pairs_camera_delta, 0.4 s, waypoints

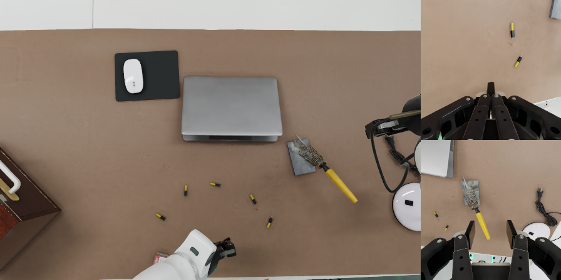R 376 -20 592, 0 19 98, 98 -18 4, 50. L 47 287 752, 52 0 85, 82 -28 -50, 0. Camera 866, 2 -12 -99

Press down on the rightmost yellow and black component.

R: position x=-10 y=+71 z=+35 rotation rx=+2.7 ry=-2.6 rz=-12.6 | L: position x=+76 y=-13 z=+9 rotation rx=-1.9 ry=+9.4 rz=-8.3 grip=-1
